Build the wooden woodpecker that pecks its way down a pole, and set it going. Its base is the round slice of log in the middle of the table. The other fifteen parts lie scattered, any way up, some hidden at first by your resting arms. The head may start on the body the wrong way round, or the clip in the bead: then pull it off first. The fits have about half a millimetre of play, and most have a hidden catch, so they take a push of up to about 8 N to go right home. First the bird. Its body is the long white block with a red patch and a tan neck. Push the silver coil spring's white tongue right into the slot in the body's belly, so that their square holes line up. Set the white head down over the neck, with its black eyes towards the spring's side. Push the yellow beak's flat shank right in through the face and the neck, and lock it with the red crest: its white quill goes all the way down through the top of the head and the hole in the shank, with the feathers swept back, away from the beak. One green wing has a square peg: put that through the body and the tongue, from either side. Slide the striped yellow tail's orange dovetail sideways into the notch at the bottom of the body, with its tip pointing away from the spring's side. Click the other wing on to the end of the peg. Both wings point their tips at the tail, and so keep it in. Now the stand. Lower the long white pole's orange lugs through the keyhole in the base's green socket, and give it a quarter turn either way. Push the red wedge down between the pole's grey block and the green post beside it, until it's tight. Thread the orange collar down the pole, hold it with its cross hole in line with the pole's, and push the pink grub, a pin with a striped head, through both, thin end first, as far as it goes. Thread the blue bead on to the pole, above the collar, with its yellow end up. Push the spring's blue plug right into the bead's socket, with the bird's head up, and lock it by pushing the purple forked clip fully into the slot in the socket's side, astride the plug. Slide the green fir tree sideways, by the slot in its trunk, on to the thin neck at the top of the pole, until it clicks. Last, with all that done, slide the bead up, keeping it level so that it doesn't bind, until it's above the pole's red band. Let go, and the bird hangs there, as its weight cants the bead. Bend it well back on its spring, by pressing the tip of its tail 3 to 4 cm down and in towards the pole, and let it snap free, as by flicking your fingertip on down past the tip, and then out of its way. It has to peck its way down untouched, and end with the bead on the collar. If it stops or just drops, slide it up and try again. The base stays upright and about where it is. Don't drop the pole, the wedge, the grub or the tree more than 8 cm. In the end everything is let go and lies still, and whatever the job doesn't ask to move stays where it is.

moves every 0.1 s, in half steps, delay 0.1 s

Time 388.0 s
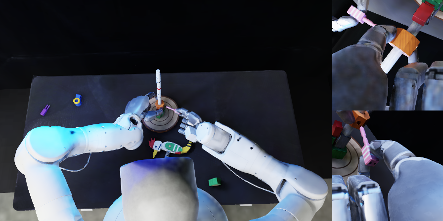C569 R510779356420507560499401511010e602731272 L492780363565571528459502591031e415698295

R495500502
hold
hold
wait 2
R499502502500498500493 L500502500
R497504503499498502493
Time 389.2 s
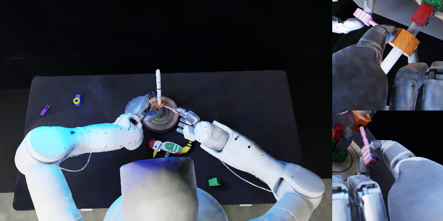C569 R509780357419505559501400510010e601732273 L492780363565571528459502591031e415698295

hold
hold
hold
hold
hold
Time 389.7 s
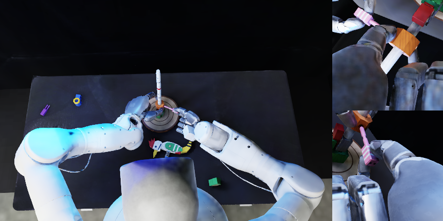C569 R508780357419505559501401510010e600732273 L492780363565571528459502591031e414699294

hold
hold
R500500500499498502493
hold
R497500503
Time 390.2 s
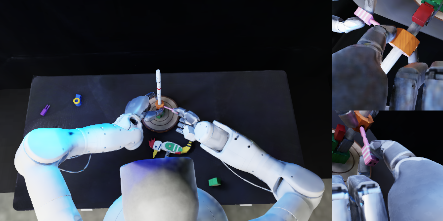C569 R508780357419505558502401511010e600732274 L492780363565571528459502591031e414700294

R494500504
R497500503
R497500503
R494500504
R495500502
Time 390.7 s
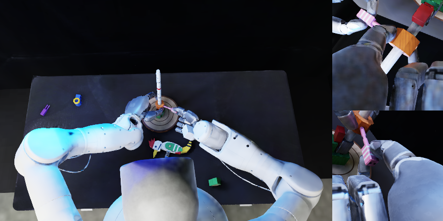C569 R507780358419505558501401511010e600732274 L492780363565571528459502591031e414700294

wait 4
R497500501
R495500502
R492500503
R492500503
R492500503
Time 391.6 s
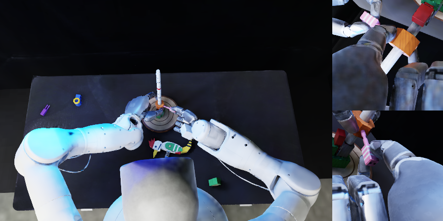C569 R505780359419505558502401511010e598733275 L492780363565571528459502591031e414700294

R494500504
R497500503
hold
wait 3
R495500502
R490500502
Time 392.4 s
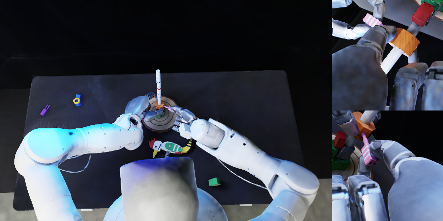C569 R504780359418505558502401511010e597733276 L492780363565571528459502591031e414700294

R489500504
R491500505
R492500503
R493500501 Le492514494
R495500502 L501500498e490514493
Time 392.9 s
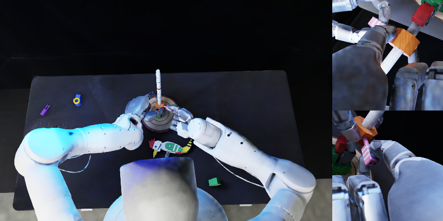C569 R502780360419505558502401511010e595734277 L492780363565571528459502591031e413700294

R494500504 L501502498
R492500503e495490511
R492500503e497490512 L503500499
R494498504
R495500502 L503500499
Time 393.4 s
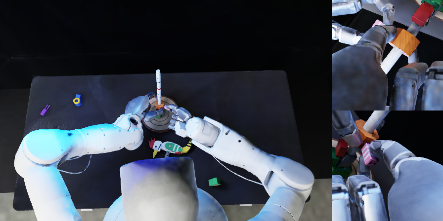C569 R500780361418505558501401511010e594733279 L492780363565571528459502591031e413701293

R493500501 L503500497
R492500503 L503500497e494514495
R495500502 L503500497e492514494
R496500500 L505500498
R495500502 L506500496
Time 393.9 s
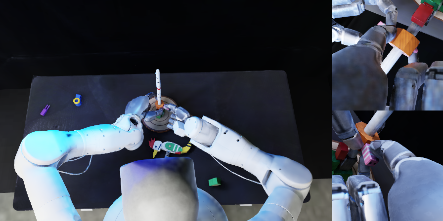C569 R499780361419505558501401511010e593733280 L492780363565571528458502591031e412702293

R496500500 L506500496
Re499492506 L506500496
Re499492506 L506500496
L508500497
L508500497
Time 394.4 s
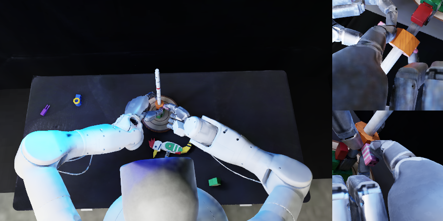C569 R499780362419505558501401511010e593732281 L491780363564571529458502591031e412702293

L506500496
L506500496
L507500494
L507500494
L506500496
L506500496
L506500496
L506500496
R498498499 L503500497
R499498497 L501500498
R499498497
R499500497
hold
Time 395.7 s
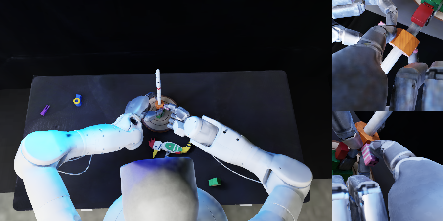C569 R499780362419505558501401511010e593732280 L492780363565571528458502591031e412702293

hold
hold
hold
R500500500499500502520 L500500500500502500521
R500500500497500501520 L500500500500502500521
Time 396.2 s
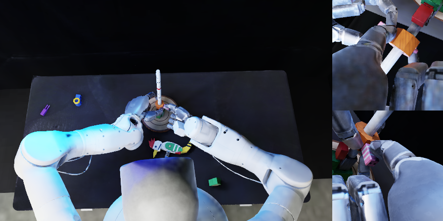C569 R499780362419505558502401511011e593732280 L492780363565571528459502591031e411703293

R500500500498500499512 L500500500500500500517
hold
hold
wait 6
R510498493
R519498487
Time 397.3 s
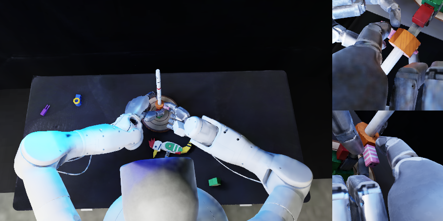C569 R499780361419505558502401511024e594732280 L492780363565571527459502591045e411703292

R522500486
R517500486
R516500490
R515500491
R510500492
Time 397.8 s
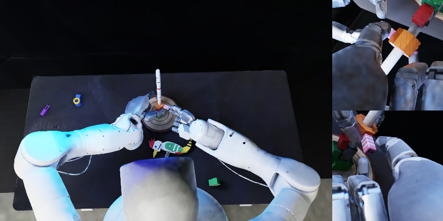C569 R504780358419506558501401511024e598731277 L492780363565571527459502591045e411703292

R509500491
R510500492
R510500493
R508500493e509486500
R508500493e509486500
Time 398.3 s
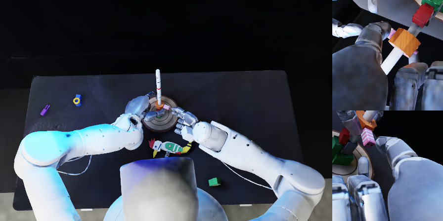C569 R507780356419506558501401512025e601730275 L492780363565571527459502591045e411703292

R509498495
R506500496
R504500495
R505500494
R507500494
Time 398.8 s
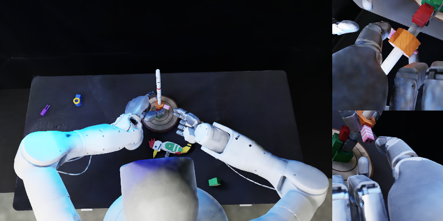C569 R508779355419505558501401511025e602728275 L492780363565571527459502591045e411703292

R507500494
R504502495
R504502495
R505500494
R507500494
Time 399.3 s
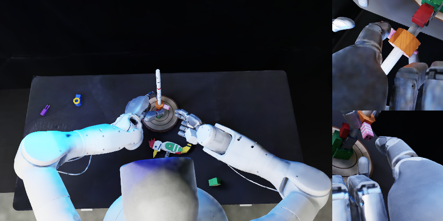C569 R510779354419505558501401512025e604727274 L492780363565571527459502591045e411703292

R506500496
R503500497
R500502496
hold
hold
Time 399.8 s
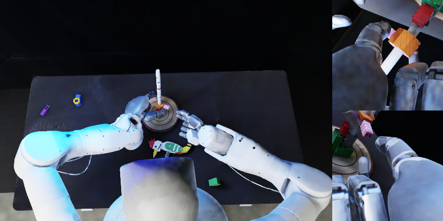C569 R511779353419506558501401512025e605727273 L492780363565571527459502591045e411703292

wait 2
R500500500502498501500e501500498
R502498501505498498500e502502496
R503498499508498497500e501506494
R503494499511498494500e502510490
R504492500516498494500e502512486
